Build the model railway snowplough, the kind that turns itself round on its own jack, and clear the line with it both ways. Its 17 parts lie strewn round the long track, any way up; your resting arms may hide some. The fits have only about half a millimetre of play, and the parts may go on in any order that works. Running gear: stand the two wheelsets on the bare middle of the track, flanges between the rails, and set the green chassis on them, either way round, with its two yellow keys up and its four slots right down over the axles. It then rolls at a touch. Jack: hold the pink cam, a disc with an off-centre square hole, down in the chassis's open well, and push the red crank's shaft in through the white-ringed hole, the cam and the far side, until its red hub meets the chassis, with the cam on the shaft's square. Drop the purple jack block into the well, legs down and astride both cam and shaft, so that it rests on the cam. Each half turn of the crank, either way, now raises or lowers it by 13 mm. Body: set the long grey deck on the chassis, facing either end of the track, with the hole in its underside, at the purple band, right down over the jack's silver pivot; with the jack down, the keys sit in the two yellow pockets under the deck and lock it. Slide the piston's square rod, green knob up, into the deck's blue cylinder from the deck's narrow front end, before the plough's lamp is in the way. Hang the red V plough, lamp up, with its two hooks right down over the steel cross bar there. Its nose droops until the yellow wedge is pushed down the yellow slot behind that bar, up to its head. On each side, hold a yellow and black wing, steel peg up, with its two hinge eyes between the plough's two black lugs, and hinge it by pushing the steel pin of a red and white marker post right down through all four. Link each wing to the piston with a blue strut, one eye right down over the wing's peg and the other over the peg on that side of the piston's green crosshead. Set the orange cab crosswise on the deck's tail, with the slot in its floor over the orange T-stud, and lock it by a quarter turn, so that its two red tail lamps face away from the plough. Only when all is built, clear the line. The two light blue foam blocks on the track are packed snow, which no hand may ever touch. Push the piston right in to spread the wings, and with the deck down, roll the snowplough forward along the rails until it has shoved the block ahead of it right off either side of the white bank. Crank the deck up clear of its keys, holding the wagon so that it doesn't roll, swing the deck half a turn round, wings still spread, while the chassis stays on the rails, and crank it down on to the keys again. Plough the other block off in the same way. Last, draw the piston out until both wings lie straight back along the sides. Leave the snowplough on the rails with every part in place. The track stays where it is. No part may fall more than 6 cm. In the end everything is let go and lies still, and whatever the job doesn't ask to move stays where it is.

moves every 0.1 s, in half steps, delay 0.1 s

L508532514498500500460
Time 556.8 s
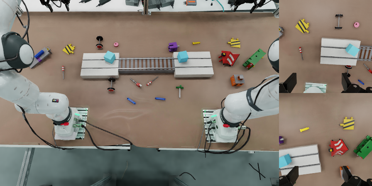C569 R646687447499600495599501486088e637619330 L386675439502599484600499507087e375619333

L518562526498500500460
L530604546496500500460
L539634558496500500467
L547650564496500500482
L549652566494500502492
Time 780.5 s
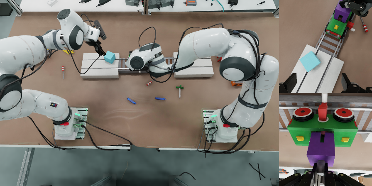C569 R495740420502571571400504499017e592635339 L436726411528595513543500410087e376617301

R504500496
R504500496
R504500496
R504500496
R504500496
R504500496
R504500496
R504500498
R504498498
R504498498
R504498498
R504498498
R504500498
R504500498
R504500498
hold
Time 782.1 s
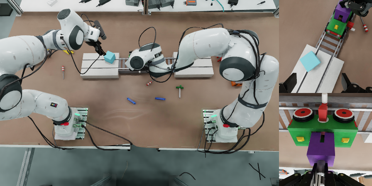C569 R495740420503571570400504500017e592635339 L436726411528595513543500410087e376617301

hold
hold
hold
hold
hold
hold
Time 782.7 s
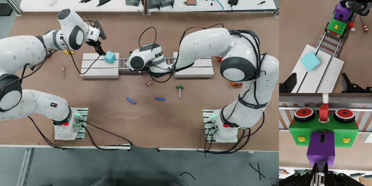C569 R496740419503571570400504500017e593635339 L436726411528595513543500410087e376617301

hold
hold
R498502504
R498502504
R498502504
R498502502
R498502502
R498502502
R498502502
R498502502
R496502502
R496502502
R496502502
R496502502
R496502502
R496502502
R496502502
R496502502
R496502502
R496502502
R496502502
R496502502
R496500502
R496500502
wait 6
R502502500
R502504500
R502506500
R502508500
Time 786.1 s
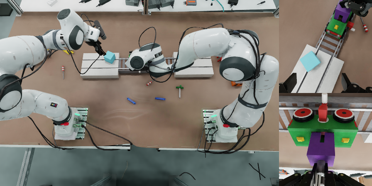C569 R495740420502571570400504500017e592635339 L436726411528595514543500410087e376617301

R502508500
R502508500
R502508500
R500512500
R500518500
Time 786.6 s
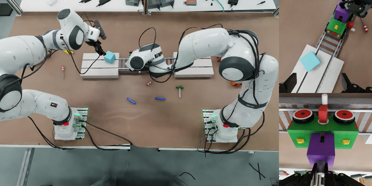C569 R495742420503571570400504500017e592636340 L436726411528595514543500410087e376617301

R500518500
R500520500
R500520500
R500516500
R500516500
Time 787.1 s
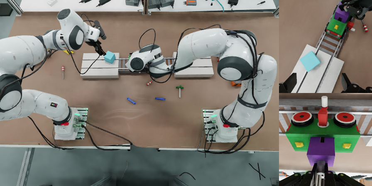C569 R495745419503572570400504500017e591637340 L436726411528595514543500410087e376617301

R500518500
R500516500
R500516500
R500518500
R500516500
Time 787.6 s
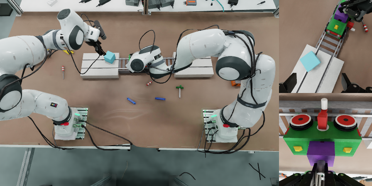C569 R495747419503572570400503500017e590638341 L436726411528595514543500410087e376617301

R500516500
R500518500
R500516500
R500518500
R500518500
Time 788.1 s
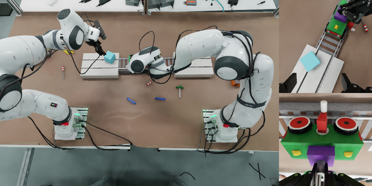C569 R495750419502572570400503500017e589639342 L436726411528595514543500410087e376617301

R500516500
R500516500
R500516500
R500514500
R500514500
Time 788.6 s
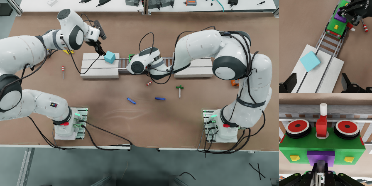C569 R495753419502572569400503500017e588640343 L436726411528595514543500410087e376617301

R500512500
R500510500
R500506500
R500504500
R500504500
